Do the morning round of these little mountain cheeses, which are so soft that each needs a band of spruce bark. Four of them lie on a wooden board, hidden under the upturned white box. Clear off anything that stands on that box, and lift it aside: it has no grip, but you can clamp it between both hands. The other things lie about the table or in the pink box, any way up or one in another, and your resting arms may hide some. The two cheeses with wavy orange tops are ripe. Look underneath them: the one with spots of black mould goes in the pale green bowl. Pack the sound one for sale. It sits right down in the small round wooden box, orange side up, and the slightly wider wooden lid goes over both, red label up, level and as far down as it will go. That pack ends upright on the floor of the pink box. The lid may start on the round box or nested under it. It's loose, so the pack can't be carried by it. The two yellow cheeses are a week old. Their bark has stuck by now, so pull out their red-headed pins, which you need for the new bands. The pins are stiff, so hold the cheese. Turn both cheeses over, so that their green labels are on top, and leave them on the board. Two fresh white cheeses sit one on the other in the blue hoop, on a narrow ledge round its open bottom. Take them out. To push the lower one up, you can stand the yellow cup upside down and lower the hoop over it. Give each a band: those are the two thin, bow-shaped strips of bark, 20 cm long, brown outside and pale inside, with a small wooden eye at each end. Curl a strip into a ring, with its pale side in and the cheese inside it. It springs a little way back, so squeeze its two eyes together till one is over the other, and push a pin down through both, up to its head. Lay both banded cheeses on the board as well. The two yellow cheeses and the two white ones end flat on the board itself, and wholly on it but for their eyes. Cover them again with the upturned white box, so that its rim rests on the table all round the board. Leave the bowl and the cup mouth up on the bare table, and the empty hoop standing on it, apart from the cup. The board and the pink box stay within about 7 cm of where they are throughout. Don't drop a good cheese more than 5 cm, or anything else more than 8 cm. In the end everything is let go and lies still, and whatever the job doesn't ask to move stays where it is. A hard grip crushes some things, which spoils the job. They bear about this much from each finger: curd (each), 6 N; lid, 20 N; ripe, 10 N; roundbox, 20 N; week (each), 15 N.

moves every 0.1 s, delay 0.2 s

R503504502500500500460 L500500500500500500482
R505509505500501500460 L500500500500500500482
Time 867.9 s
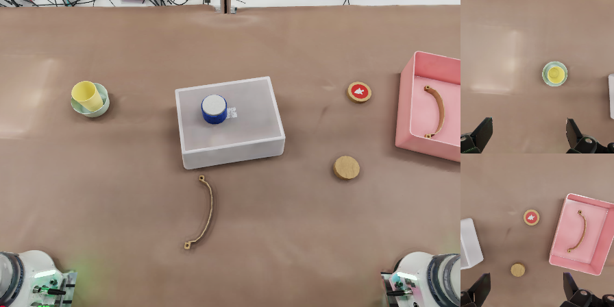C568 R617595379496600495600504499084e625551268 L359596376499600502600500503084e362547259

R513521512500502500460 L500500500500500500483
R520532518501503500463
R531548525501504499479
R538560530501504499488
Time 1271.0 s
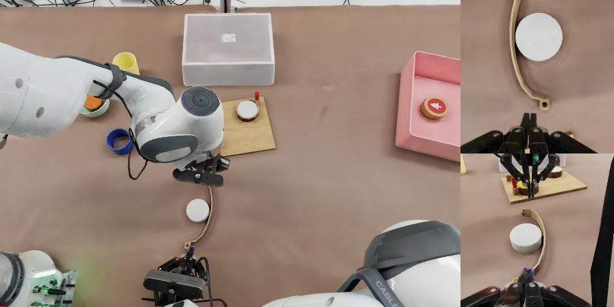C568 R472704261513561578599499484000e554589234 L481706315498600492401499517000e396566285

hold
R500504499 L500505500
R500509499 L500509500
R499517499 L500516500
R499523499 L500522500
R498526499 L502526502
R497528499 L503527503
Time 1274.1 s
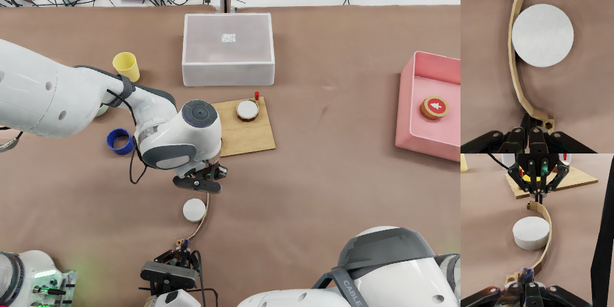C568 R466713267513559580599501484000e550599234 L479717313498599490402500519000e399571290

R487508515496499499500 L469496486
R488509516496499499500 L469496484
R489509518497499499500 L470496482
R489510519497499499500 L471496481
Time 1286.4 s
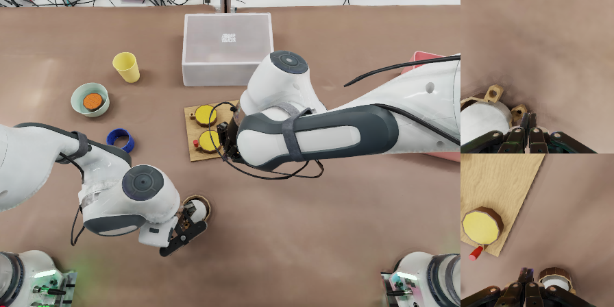C568 R493686324464592483559508420000e593562275 L461715278505600493418500443000e394557269

R467532548486507509500 L501502498
R471537533490506506500 L501502500
R478535518494504504500 L497500497
R484530509496502502500 L493497495
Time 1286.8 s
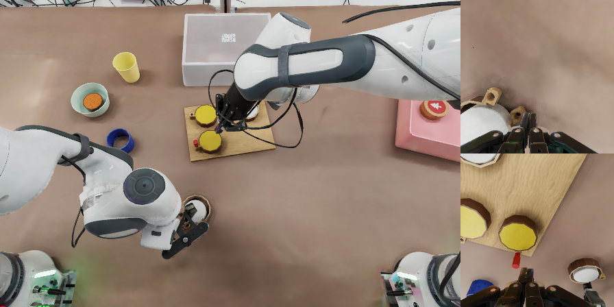C568 R487689341453584473552501415000e591571288 L461715277505600493419500442000e395557268

R489521505 L490496493
R492515506 L487494492
R494511506 L487488492
R495511506 L489483493
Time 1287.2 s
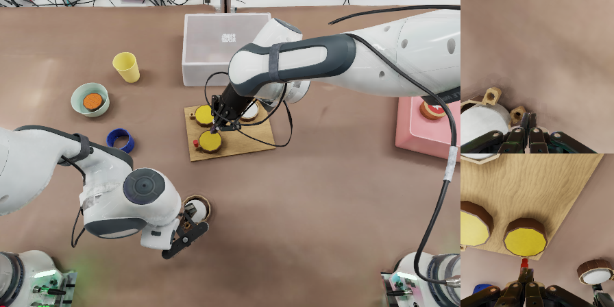C568 R484694342451582471551500414000e589576293 L461715277505600494419500442000e394556268

R496512505 L490471500498498499500
R497513504 L490462507497498498500
R497513504 L491459531494495494534
R497513504 L491459552491492490534
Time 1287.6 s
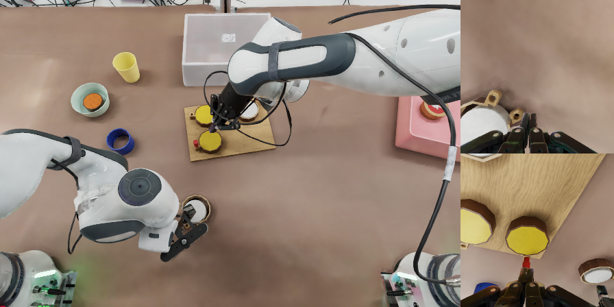C568 R484694342451582471551500414000e589576293 L462711276507599492420501440000e391554265

R497513504 L492466571488489486534
R497513504 L497472581486488484522
R497513504 L505477583485487483510
R497513504 L512480584484487482500
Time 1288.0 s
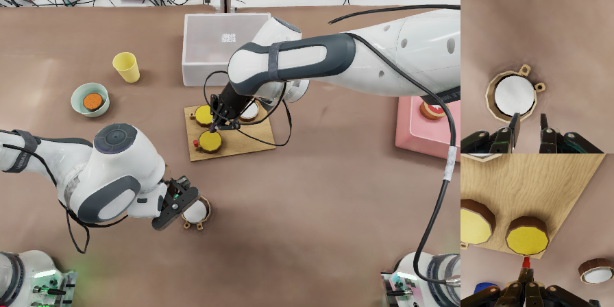C568 R484694342451582471551500414000e589576293 L460699291518597485427503432029e383550260

R497510504 L517484582482487481500
R497506504 L520489580481487479500
R498502504 L520496573482488480500
R499500503 L520502567483488481500
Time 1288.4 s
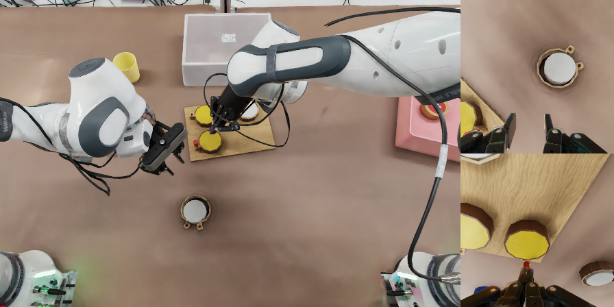C568 R483697343451582470551499414000e588578294 L460690317535591478438504421034e379552268

R499500502 L519513550486491484500
L518521536490494486500
L516522519493497490500
L513519508495499492500
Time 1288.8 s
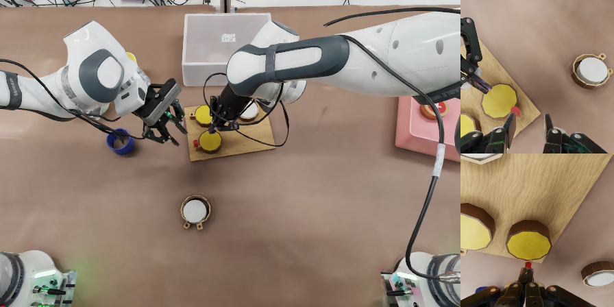C568 R483697343451582470551499414000e588578295 L463690337550581471449500414034e377558284

L511511504497499493500
L509505504499500494500
L507501504500499495500
L506500504500499495500
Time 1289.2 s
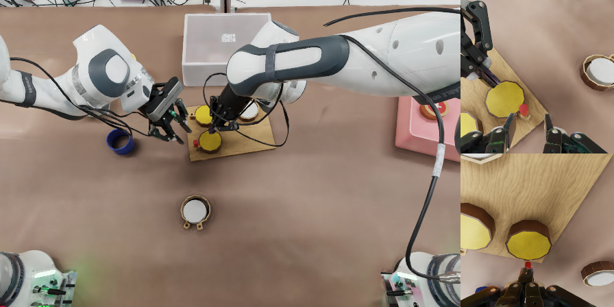C568 R483697343451582470551499414000e588578295 L465695338552579468450498413034e377563291

L506501503500499495500
L506501503500499495500
L506501503500499495500
L505501503500500495500
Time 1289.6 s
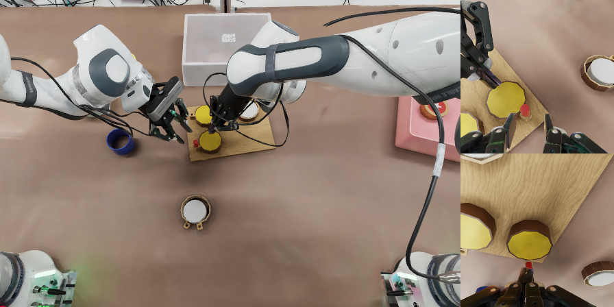C568 R483697343450582470551499414000e588578295 L465695338553579468450498413034e377563291

L505501503500500495500
L504502502500500496500
L504502502500500496500
L504502502499499496500
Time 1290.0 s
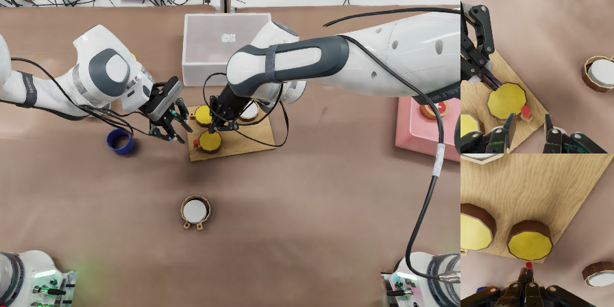C568 R483697343450582470550500414000e588579295 L465695338554578468450499413034e377563291

L504502502499499497500
L503502502500500497500
L503502502500500497500
L503502502500500497500
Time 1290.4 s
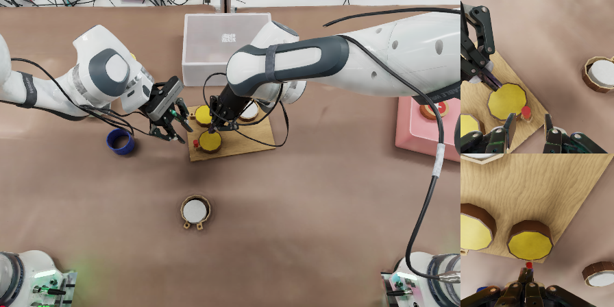C568 R483697343450582470550499414000e588579295 L465695339554578468450499413034e377563291

L503502502500500497500
L503502502500500497500
L503502502500500497500
L503502502499500497500
L503502502
L503502502
L503500501
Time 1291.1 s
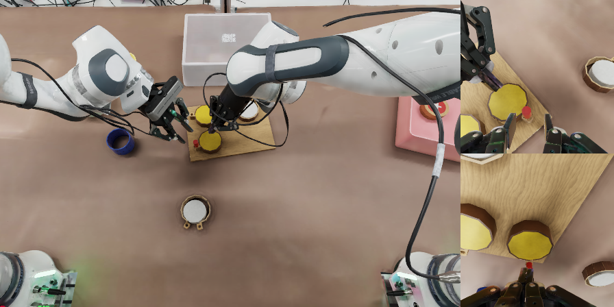C568 R483697343450582470550499414000e588579295 L465695339555577468450500413034e377563292

L503499500
L503499499
L502499499
L502499499
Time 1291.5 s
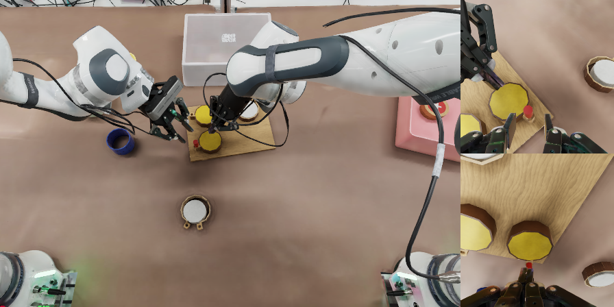C568 R483697343451582471550499414000e588579295 L466696339555577468450500413034e377564293

L502499499
L502499499
hold
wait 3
R498504499 L505503499
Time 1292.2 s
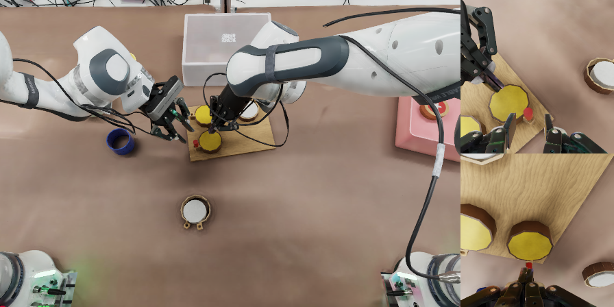C568 R483697343451582471550499414000e588579295 L466695339556576468450500413034e377564293

R496508497 L509506498
R492516495 L516512496
R489522494 L519516496
R489521495 L517515497
R490521496 L514516498
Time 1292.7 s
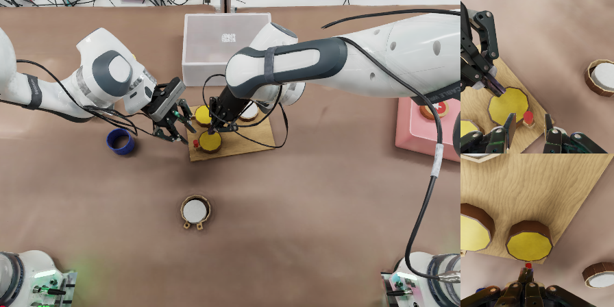C568 R482699342450582470550499414000e587580296 L469697338556576467450500414034e377565295

R490519498 L510516499
R491515500 L506514500
R492514500 L504512500
R493513501 L503510501
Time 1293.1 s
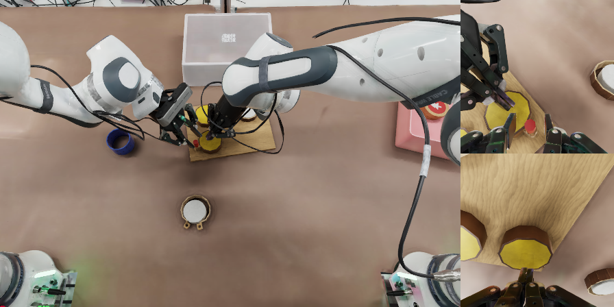C568 R481704341451582470550498413000e586582297 L472701337557575467450499413034e379568297

R494513501 L503509501
R495512501 L502508500
R495512501 L502506500
R495512501 L502504500
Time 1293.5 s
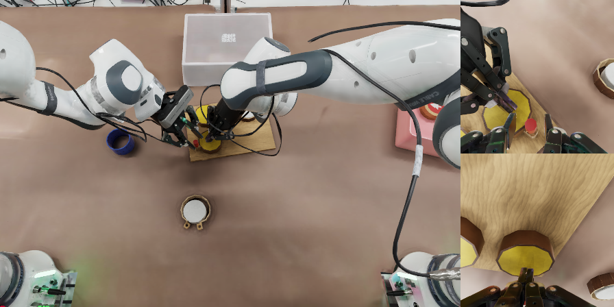C568 R480707341451582470549498413000e585584298 L472703337557575467450499413034e379570299

R495510501 L502503500
R495508501 L502502500
R495506501 L502503500
R495506501 L501503500
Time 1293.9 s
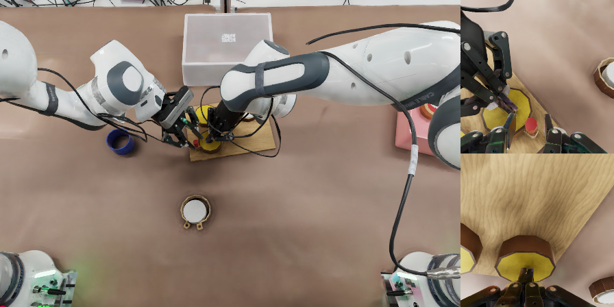C568 R480709341451582470549498413000e585585298 L472704337557575467450499413034e379570300

R496506500 L500502500
R497506500 L498502501
R499506500 L497502501
R500506500 L497502502
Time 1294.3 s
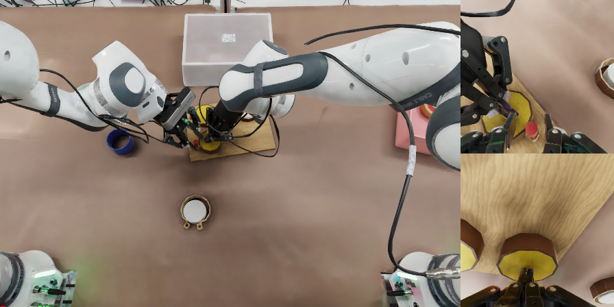C568 R479709341450582470550499413000e584586298 L473704337557576467450500414034e380570299

R500506500 L497502502
R500506500 L497502501
R500506500 L497502501
R500506500 L497502501
R500506500 L497502501
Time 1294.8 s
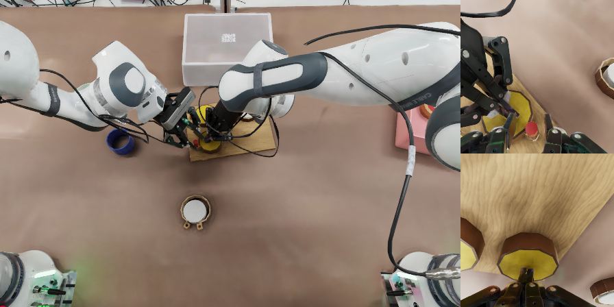C568 R479709341450582470551499414000e584586298 L473704337557576467450500413034e380570299

R500506500 L497502501
R501506500 L498502501
R501506500
R501506500
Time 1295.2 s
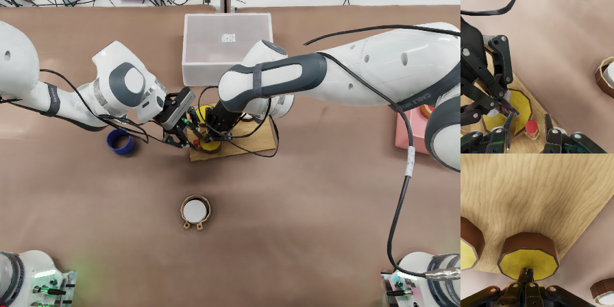C568 R479709341451582471551500414000e584586298 L473705337556576467450500413034e380570299

R501506500
R501506500
R501506500
R501506500 L500499500500499500466
R501506500 L500499500500499500466
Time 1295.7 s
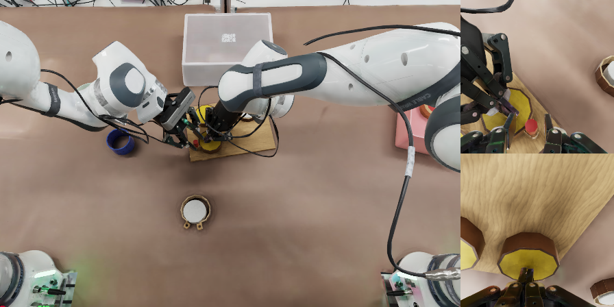C568 R479709341451582471551500414000e584586298 L473705337556576467450500413034e380570299

R501506500 L500499500500499500466
R501506500 L499499499500500500481
R501506500 L500499499500500500486
R501506500 L500499499500500500486
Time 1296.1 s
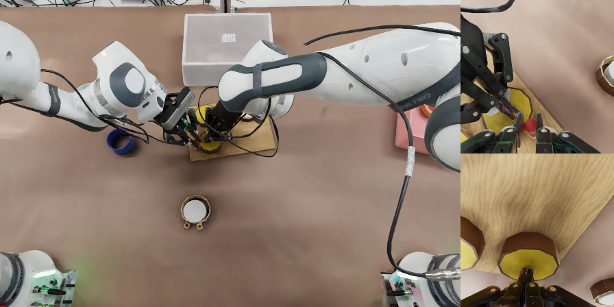C568 R479709341451582471551500414000e584586298 L473705337556576468450500413014e380570299

R501506500 L500499499500500500486
R501506500
R501506500
R501506500
R501506500
R501506500 L500494499
R501506500 L500489499
R501506500 L500482499
R501506500 L500475499
R501501500 L499471499
R501495499 L499470499
R501482498502500499500 L499469498
R502469497503499497500 L498471497
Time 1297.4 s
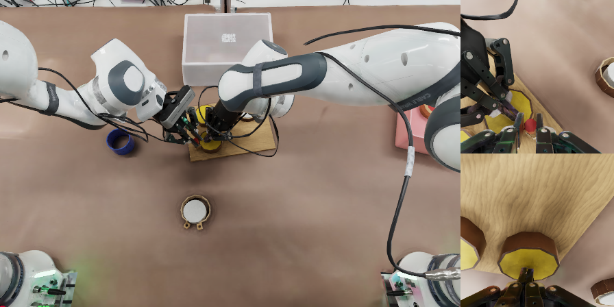C568 R479709341450582471551500414000e584586298 L473702338556576468450501414014e380569298

R512463487512494492540 L486470491499504501490
R524458477519490487540 L474470485498509501490
R539464457526488481540 L450474477498518502490
R552472439530487478540 L428480472500525502490
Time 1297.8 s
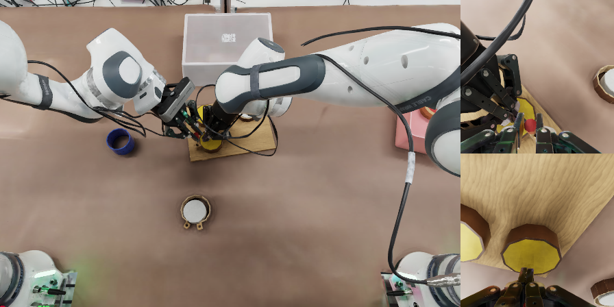C568 R478706341454585474554504416006e583583295 L474695338557576467449502414014e379565294

R552479426533486477540 L411487466500530503490
R548483420533486478540 L405492460501532503490
R536484419533486479534 L415493445501532503490
R526485420532486480521 L428492432501532502490
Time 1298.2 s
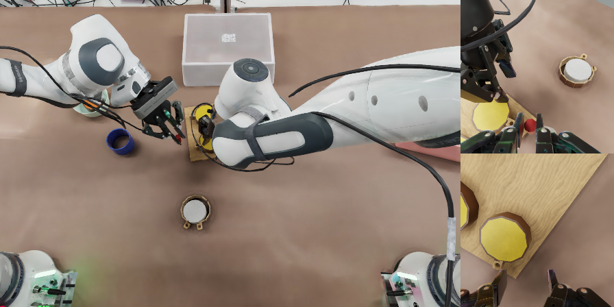C568 R484702327476597496570515430057e579571277 L459689333548575455430501428014e375561289

R514486425532486481509 L459491420501531503490
R507487430531486481500 L483490414502531503490
R496487436532487480500 L515490423502533504490
R484487443533487480500 L536492434503535504490
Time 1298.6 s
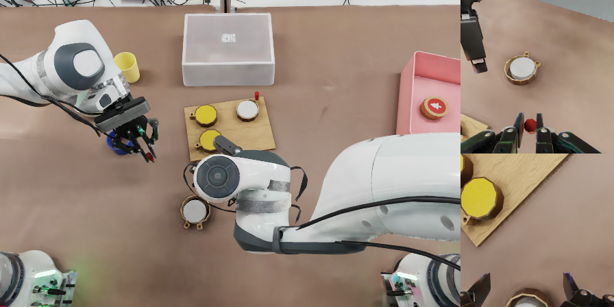C568 R487702301495596528585519451084e576565254 L443687316534574442412502452014e373556281

R468489455534487481500 L550496451502534503490
R456494464534487482500 L557498466501531503490
R456502477531489484500 L554505479499527503490
R460508486528490486500 L550512488497523503490
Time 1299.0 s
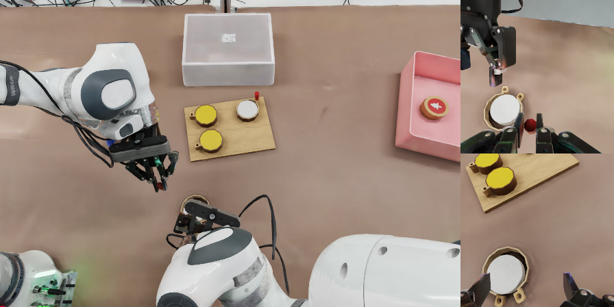C568 R482699279507582556596511473084e570569237 L455684295512577438401503484014e379555276

R471515498523493489500 L534522495496517503490
R480518505518495491500 L521529500496512503490
R489513510512498494500 L508527504497507503490
R494505513508500497500 L500522506498504503490
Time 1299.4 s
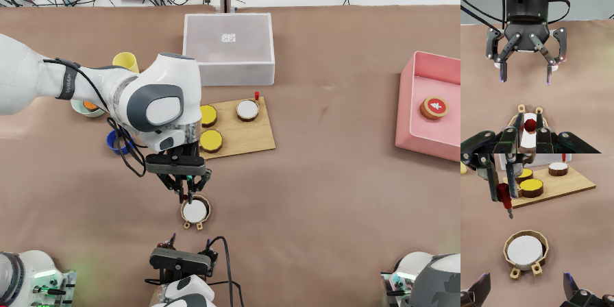C568 R472704269509564576599503487084e559584224 L470686289497578437400502507014e387561284

R497495513505501498500 L496513508500502503490
R499487512503502499500 L495506508501501503490
R501484512503502500500 L495502508502501503490
R502484512502502500500 L495501507502502503490
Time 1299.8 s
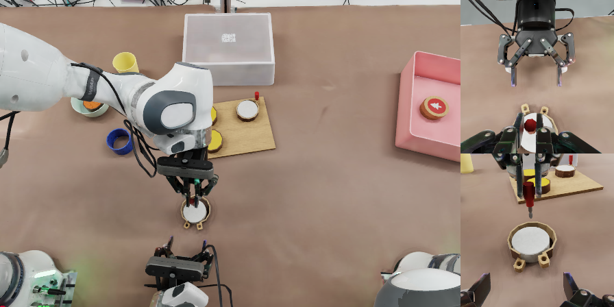C568 R469711269509559580599500489084e555593221 L472692288495575434401503511014e390567291

R504485512502502500500 L494501506502502503490
R504486511502502499500 L494502506502502503490
R504486511502502499500 L494502505502501503490
R504486511502502499500 L493502506502501503490
R504486511502502500500 L493502506502501503490
R504486511502502500500 L493502506502501503490
R504487510 L493502506502501503490
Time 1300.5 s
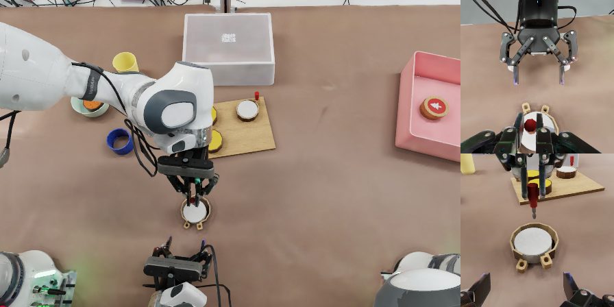C568 R468710270509559580599500489084e555593221 L473692289495575435401503511014e390567291

R504488508 L493502506502501503490
R504489508 L495501505501501503490
R504489507 L496500503
R504489507 L498499501
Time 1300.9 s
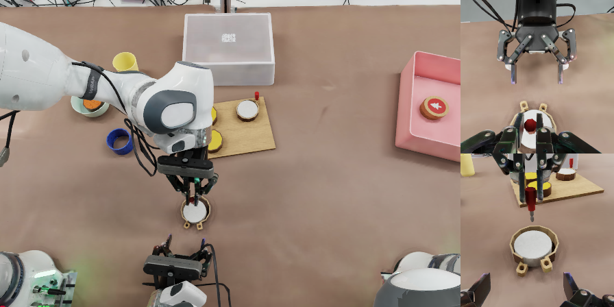C568 R468709270509558581599500489084e555593221 L472693290493577436401501511014e390567291

R504489507
R504489507
R504489507
R504490506
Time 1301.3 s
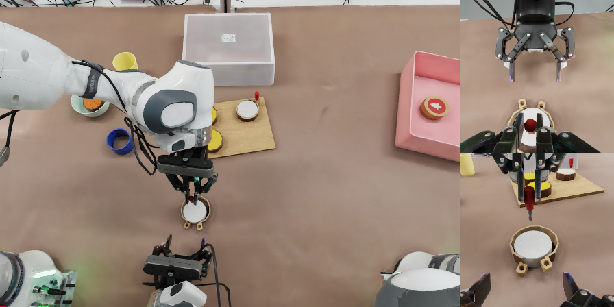C568 R468709271509558581599500489084e555593221 L471692290493577436401501511014e390567291

R504492504
R504495501
R505498500
R505500499
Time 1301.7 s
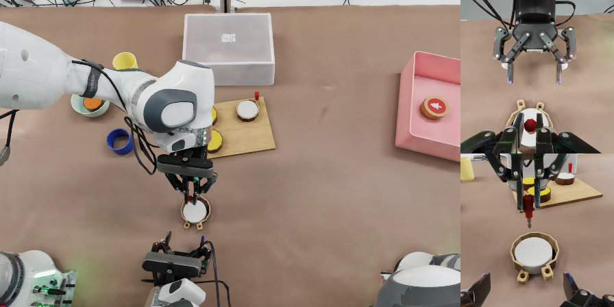C568 R468707273510557581599500488084e555592222 L471692290492576436401500512014e390567292

R505500499
R505500499
R505500499
R505500499
